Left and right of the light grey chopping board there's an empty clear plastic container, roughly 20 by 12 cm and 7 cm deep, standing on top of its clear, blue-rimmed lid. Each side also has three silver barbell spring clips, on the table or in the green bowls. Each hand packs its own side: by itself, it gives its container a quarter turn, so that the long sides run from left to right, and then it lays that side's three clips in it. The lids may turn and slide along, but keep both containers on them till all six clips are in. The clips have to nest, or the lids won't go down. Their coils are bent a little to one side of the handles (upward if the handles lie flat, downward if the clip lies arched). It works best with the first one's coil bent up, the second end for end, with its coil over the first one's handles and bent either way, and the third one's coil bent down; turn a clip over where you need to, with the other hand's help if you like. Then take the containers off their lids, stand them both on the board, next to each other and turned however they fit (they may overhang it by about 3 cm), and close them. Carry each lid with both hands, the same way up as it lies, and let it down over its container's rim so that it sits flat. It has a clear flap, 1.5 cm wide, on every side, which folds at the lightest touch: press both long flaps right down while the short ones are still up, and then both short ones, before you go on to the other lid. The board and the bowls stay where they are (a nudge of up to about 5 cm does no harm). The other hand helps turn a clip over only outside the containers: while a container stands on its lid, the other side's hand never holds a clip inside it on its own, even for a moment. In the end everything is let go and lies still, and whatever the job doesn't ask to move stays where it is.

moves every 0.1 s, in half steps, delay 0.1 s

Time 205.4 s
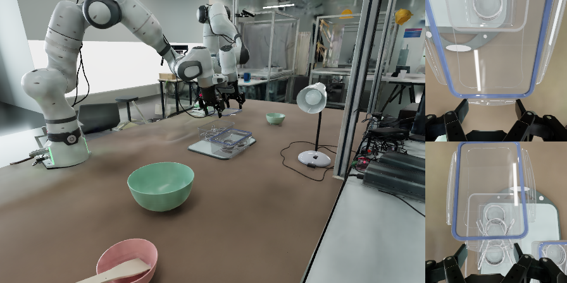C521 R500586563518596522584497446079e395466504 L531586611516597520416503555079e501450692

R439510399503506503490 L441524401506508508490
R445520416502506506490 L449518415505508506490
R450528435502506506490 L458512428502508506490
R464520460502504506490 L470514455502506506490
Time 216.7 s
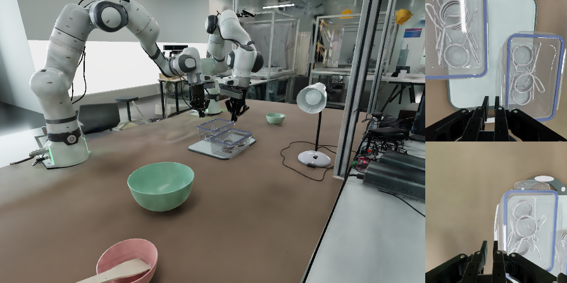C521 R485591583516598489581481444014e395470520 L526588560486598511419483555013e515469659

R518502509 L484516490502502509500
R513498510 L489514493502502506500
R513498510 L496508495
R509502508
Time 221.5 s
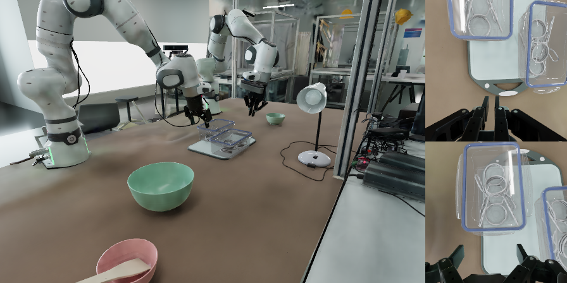C521 R486593545518595524581500442088e387460498 L550582567483598511420479556013e522468663

R508506504 L504504492
R503504500 L501508494
L501510494
R499498496 L501510494
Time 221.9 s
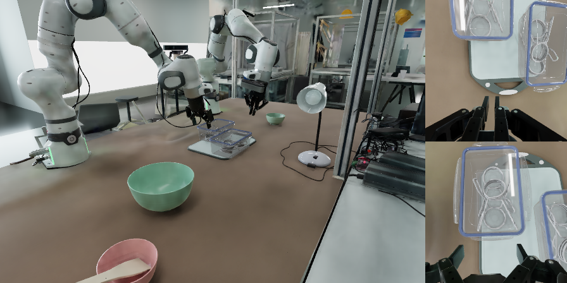C521 R487594546518595525581500442088e389461498 L551582567483598512420479556013e522468663

R497496497 L502508496
R499496498 L503506497
R497496500
R499496498
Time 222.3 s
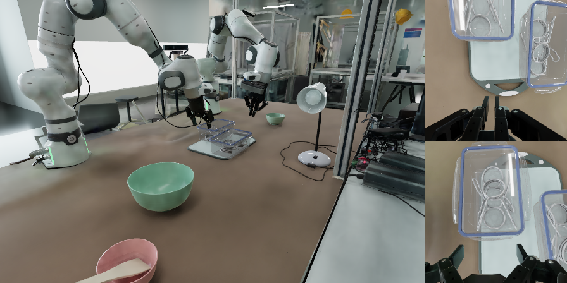C521 R487594546518595525581500442088e389461498 L551583567483598512420479556013e522469662

R497496497
R497496497
R497496497
R497496497
R499508498
R500520500
R500520500
R501528504
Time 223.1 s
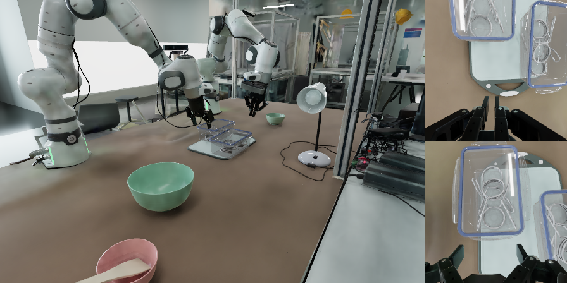C521 R487594546518595525581500442088e389461498 L551583566483598512420479556013e522469662

R502534506
R502534506
R505536506
R506534508
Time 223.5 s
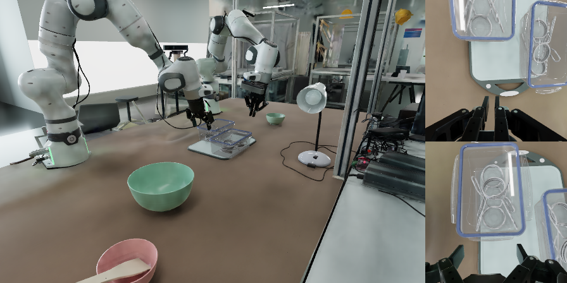C521 R487597546518595525581500442088e391462498 L551583566483598512420479556013e522469662

R508530506
R509530508
R511530509
R512526508
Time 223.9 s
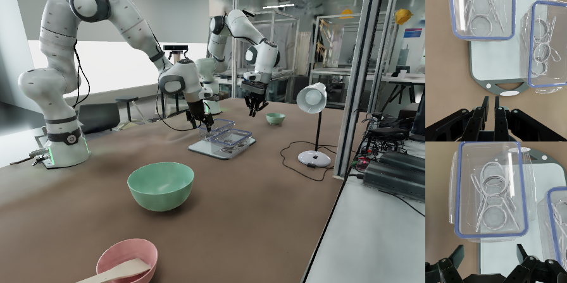C521 R487599547518595525581500441088e392463498 L551583566483598512420479556013e522469662

R511522507
R509518505
R508516504
R508514504
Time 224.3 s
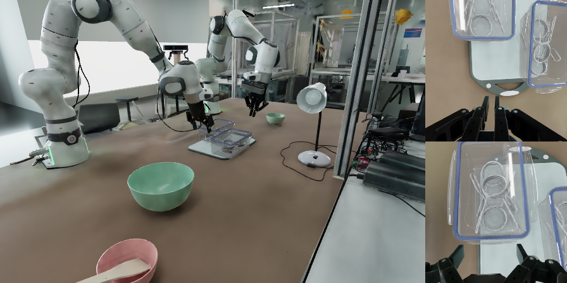C521 R487600547518595525581500441088e393464499 L551583566483598512420479556013e522469662

R508514504
R508514504
R507512502
R504506502
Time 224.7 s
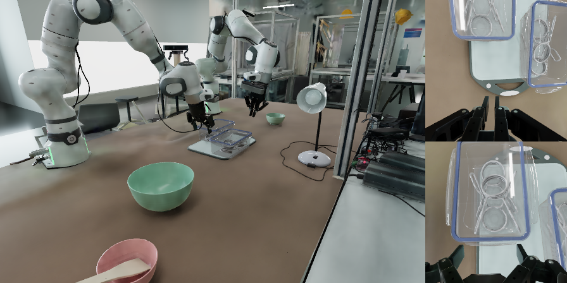C521 R488602548518595525582500442088e394465498 L551583566483598512420479556013e522469662

hold
hold
R499494498
R497496497
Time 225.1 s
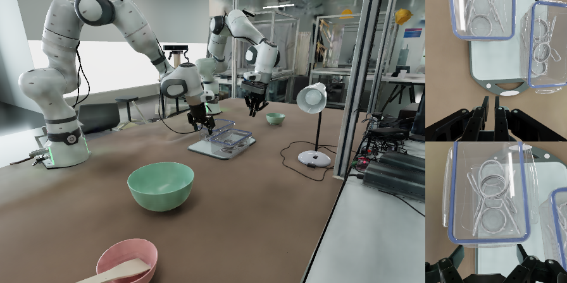C521 R489602548518595525581500442088e395466498 L551583566483598512420479556013e522469662

R497496497
R497496500
R497496497
R497496497
R497496497
R496496498
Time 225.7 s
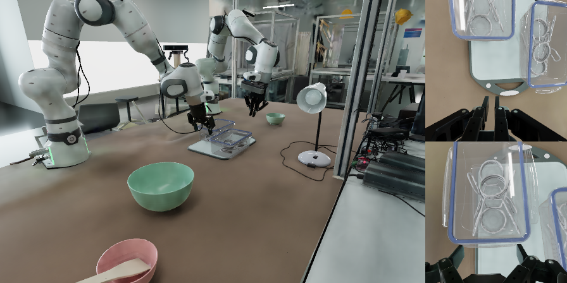C521 R489602548518595525581500442088e395465498 L551583567483598512420479556013e522469662

R496496498
R498494501
R501494504
R500496503
R500498503
R498498504501498502478
R498498504501498502478
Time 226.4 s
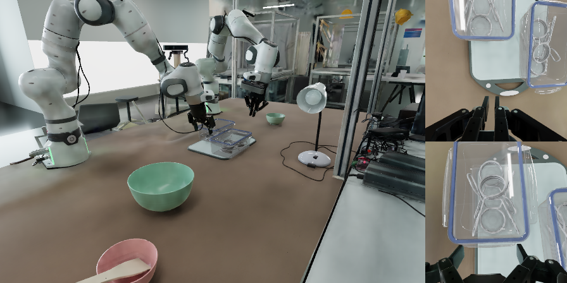C521 R489602548518595525581500442087e395465498 L551583567483598512420479556013e522469662

R498498504501498502480
R498500504501498502487
R498500504501498502487
R498500504501498502487
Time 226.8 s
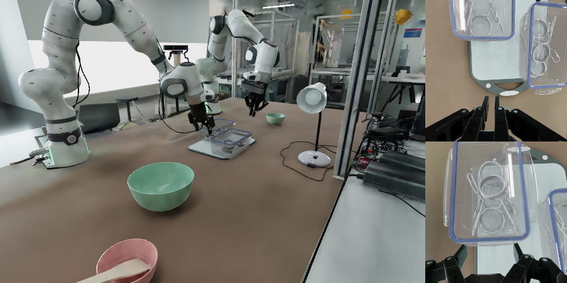C521 R489602548518595525581500441079e395465498 L551583567483598512420479556013e522469662

R497500503
R497502503
hold
hold
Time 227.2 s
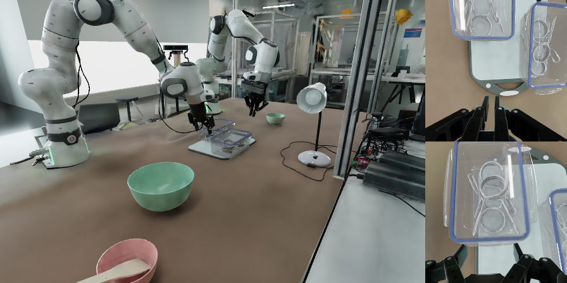C521 R489601548518595525581500442079e395465498 L551583567483598512420479556013e522469662

hold
hold
hold
hold
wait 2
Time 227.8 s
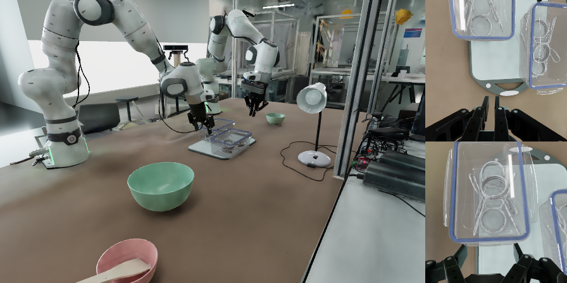C521 R489602548518595525582500442079e395465498 L551583567483598512420479556013e522469662

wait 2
R502502499495502504490
R500500497491502508490
R500498497483502511490
R500498497477502514490
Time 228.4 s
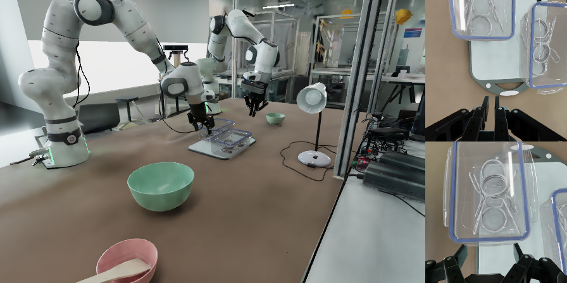C521 R488602548515596524582502443079e395465499 L551583567483598512420479556013e522469662

R498498494472502516490
R496498495469502516490
R496498493467502517490
R499498493466502518490
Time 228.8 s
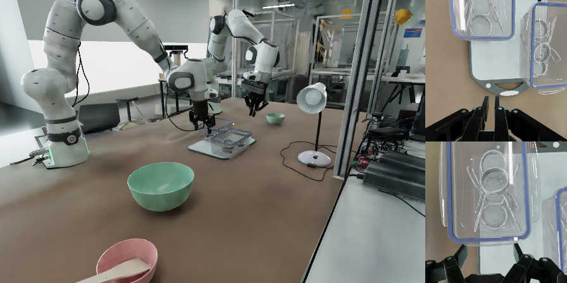C521 R487601547505599512582502443079e395466503 L551583567483598512420479556013e522469662

R502500490464504520490
R505504491461504519490
R508506491460504518490
R511508491460502518490
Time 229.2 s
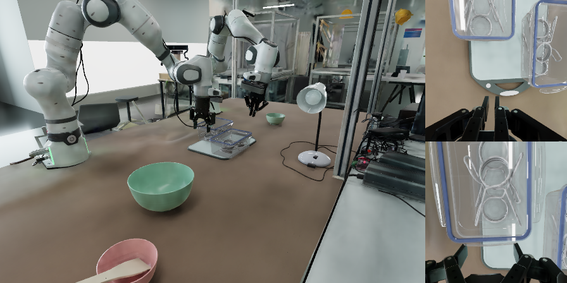C521 R485599546494600497582503443079e397468508 L551583567483598512420479556013e522469662

R512506493460502518490
R514506491460502518490
R516506492460502515490
R518506490462502514490
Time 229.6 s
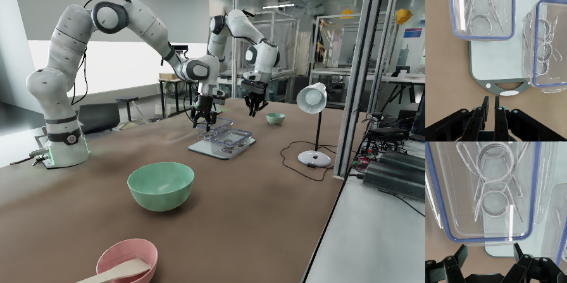C521 R484598545482596481582505443079e402474513 L551583567483598512420479556013e522469662

R519506492463502512490
R519504492465502511490
R520504493467502507490
R520504493470502504490
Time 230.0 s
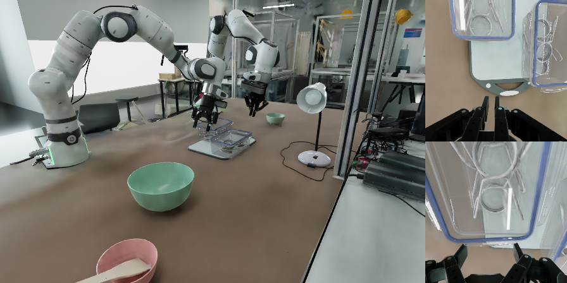C521 R484597545472591469582506443079e406481517 L551583567483598512420479556013e522469662

R520506493476502499490
R519506495481502495490
R520506496486502493490
R519508495488502492490
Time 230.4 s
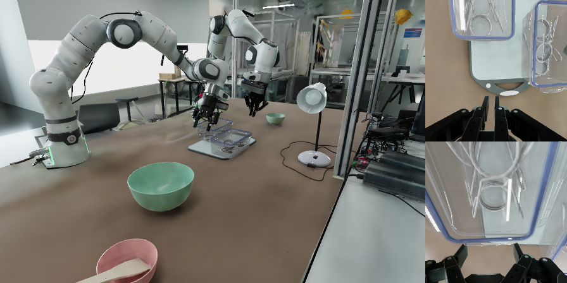C521 R484597545469588464582506443079e409485520 L551583567483598512420479556013e522469662

R519508495488502492490
R518508493488502492490
R516506494488502492490
R512504495492502494490
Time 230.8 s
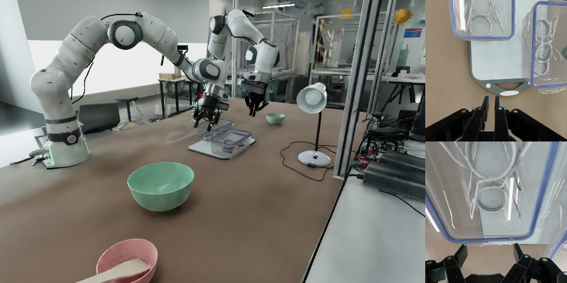C521 R485598545471588461582502443079e409486521 L551583567483598512420479556013e522469662

R507504496
R505502496
R505502496
R503500497
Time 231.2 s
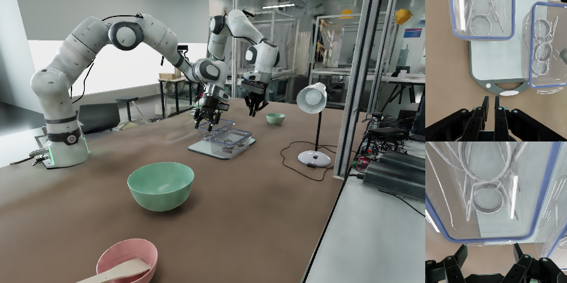C521 R486598544472587459582499443079e409487522 L551583567483598512420479556013e522469662

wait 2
R505500496
R506500492
R508500491
R509502489
R511502488
R513502487
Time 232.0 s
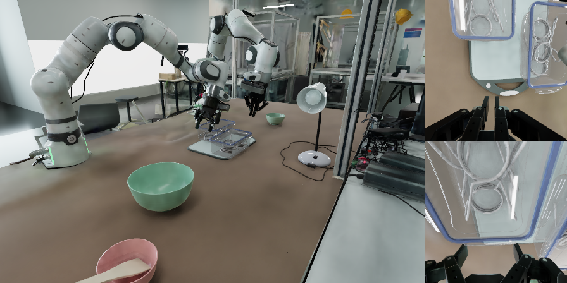C521 R487598544472587459582499442079e409487522 L551583567483598512420479556013e522469662

R512502490
R511502491
R509502492
R508502494
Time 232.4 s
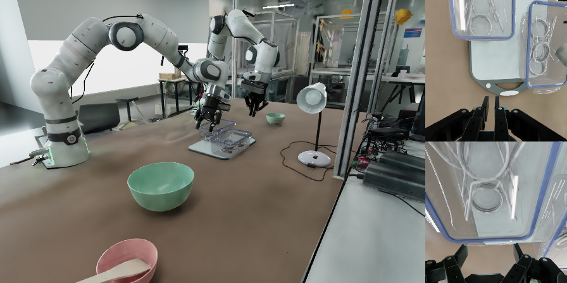C521 R487598543472587460581499442079e410488522 L551583567483598512420479556013e522469662

R508500494
R508500494
R506500495
R503500497
hold
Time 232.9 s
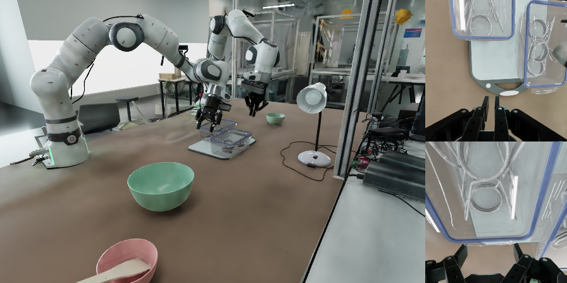C521 R488598542472587460581499442079e410488522 L551583567483598512420479556013e522469662

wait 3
R497500503
R494500502
R493500504501502502490
R490500506
R490500506
R490500506
R490500506
R490500506
R490500506
R490500506
R490500506
R490500506
R490500506
R490500506
R491500505
R491500505
R491500505
R490500503
R491500502
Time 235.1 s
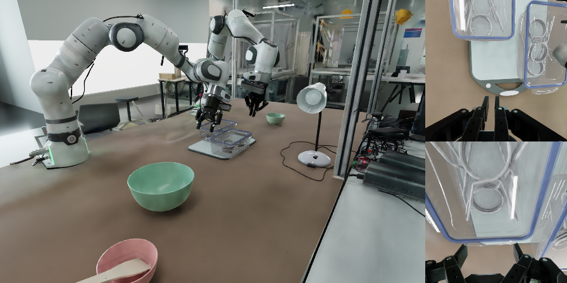C521 R488598543472587460581499442079e410488521 L551583567483598512420479556013e522469662

R493500501
R494502499
R496502498
R497502497
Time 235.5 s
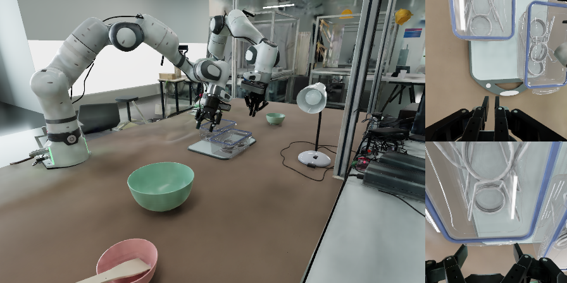C521 R487598543472587461581500441079e410488521 L551583567483598512420479556013e522469662

R497502497
R497502497
R499502496500500500514
R500502497500500500509
R500502497500500500509
R505498496
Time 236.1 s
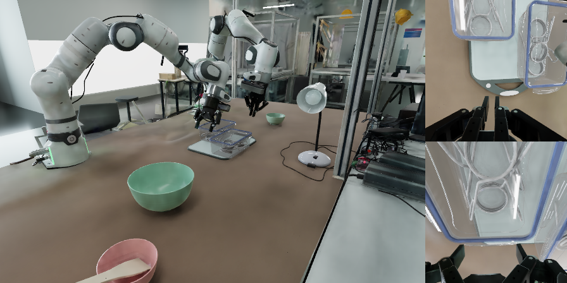C521 R485599543470587461581501441088e410488521 L551583567483598512420479556013e522469662

R514492498
R520488502
R518488503
R515490503
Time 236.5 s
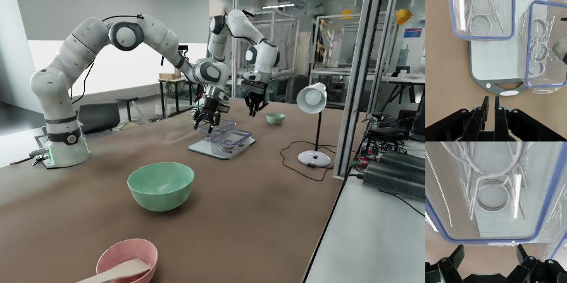C521 R486599543470587461581501441088e410487521 L551583567483598512420479556013e522469662

R511492501
R508496501
R504500499
R498498491
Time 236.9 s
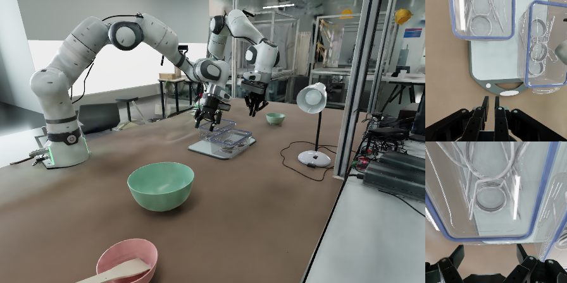C521 R487598543471588462581500441088e409487521 L551583567483598512420479556013e522469662

R492496484
R489478481502498496500
R485460476506498495500
R482438476512498490500
R479420478518498487500
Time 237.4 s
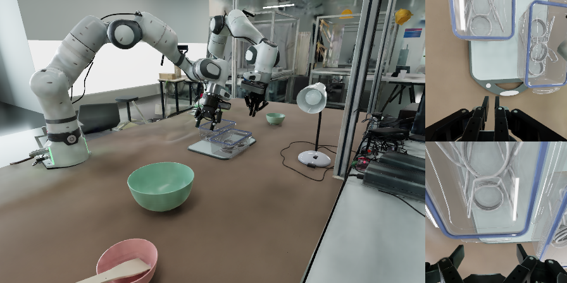C521 R488595542474589463580499440088e407483519 L551583567483598512420479556013e522469662

R464424504523496484500
R449436530525496479500
R433460566522494476493
R424480590519494473493
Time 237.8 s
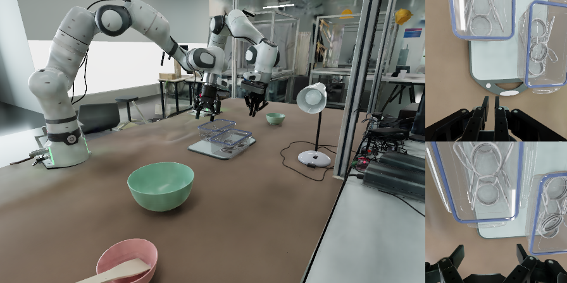C521 R487584545485595473581496441087e399472515 L551583567483598512420479556013e522469662

R434498608517496473478 L484500493
R450506612514496473485 L468502487
R482512609512498474464 L444504479
R509514602511498473478 L426506473
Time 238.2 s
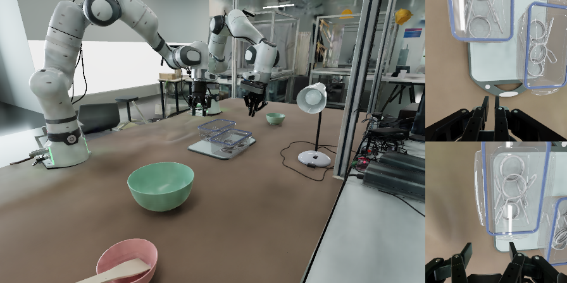C521 R481583564500598482581490443064e391466516 L548583566483598512420479556013e521469662

R534514594508498472460 L415508470
R547518591507498474475 L412512469
R547532575505498481472 L415516470499502498500
R546546561503498485489 L418520470
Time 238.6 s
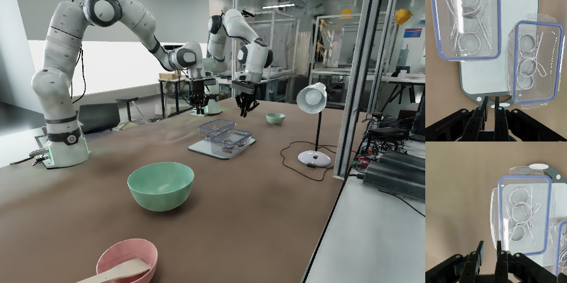C521 R484584579513598488580483443021e391467520 L536582561483598512420479557013e519469660

R539552538499498490493 L435530479
R534552521498500494500 L453540484
R526538509 L472544492
R521524503 L485546497
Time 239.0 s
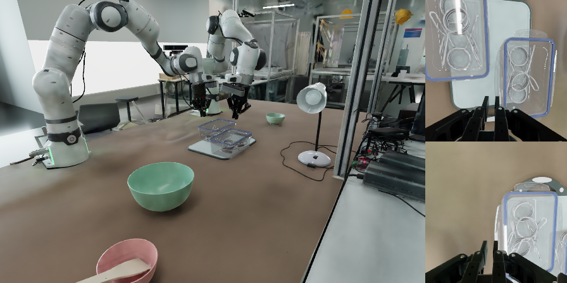C521 R487589584515598490580482443014e394470522 L527585558483598512421479557013e517470658

R518512500496500495500 L492536499
R516506500496500495500 L493524501
R514504498496500495500 L496514501
R512506498495500497500 L496510501
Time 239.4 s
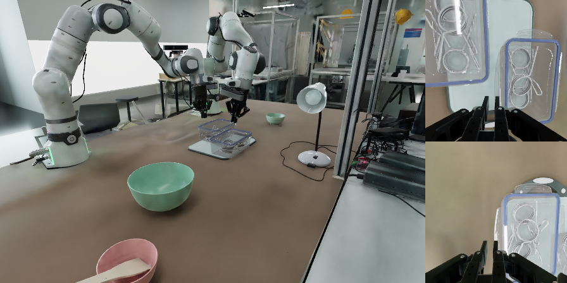C521 R488590584515598490580482443014e395472523 L526589558482598512421479557013e517471657

R510508499 L496508501
R506508501 L496508501
R503506500 L494508502
L497506503
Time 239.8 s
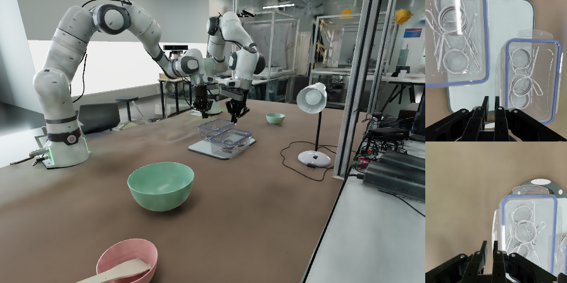C521 R489592584517598488580480443014e395472524 L526590557483598512420479557013e517471657

L500504503
R499496496
R497496497
R497498497
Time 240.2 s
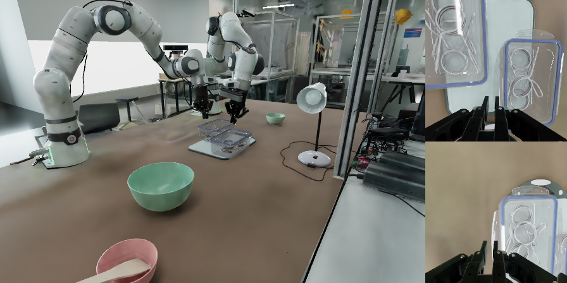C521 R490592584517598488579479443014e396473524 L526590558483598512420480557013e517471657

R497498497
R496498498
hold
hold
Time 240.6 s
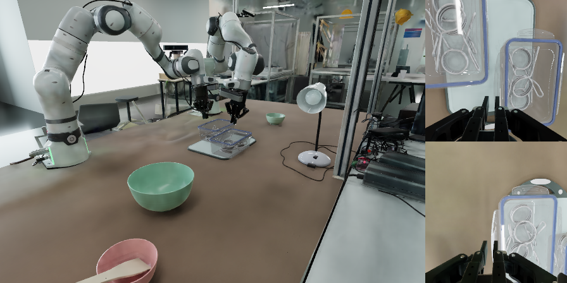C521 R489592584516598487579479443014e396473524 L526590558484598512420480557013e517472657

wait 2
R497508500 L497510500
R497518500 L496520498
R497518500 L496520498
R497524503 L493526498501502502500
R497528503 L495528497
R500530503 L496530495
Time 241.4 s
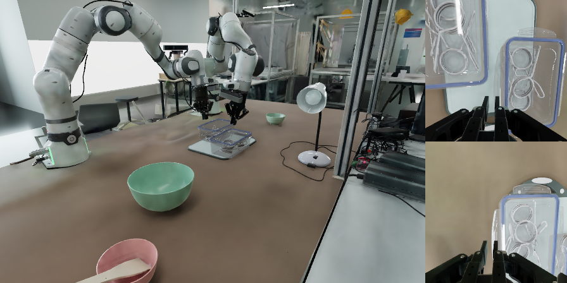C521 R489593584516598487580480443014e396473525 L526592558483598512420480557013e517472656

R501528504 L496528495
R504526505 L496526495
R505526506 L495524497
R508526506 L493524498
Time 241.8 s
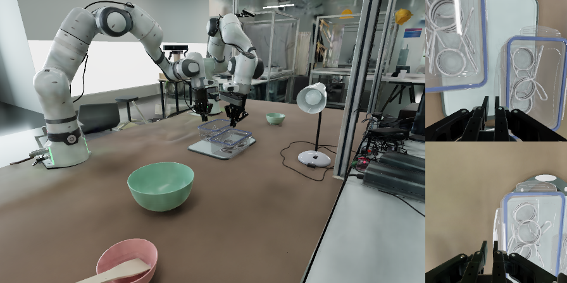C521 R489596583515598486580480443014e397474525 L525595558483598512420479557013e517473655

R508522506 L496520498
R509516505 L496516498
R509512505 L499512498
R509510505 L499510498
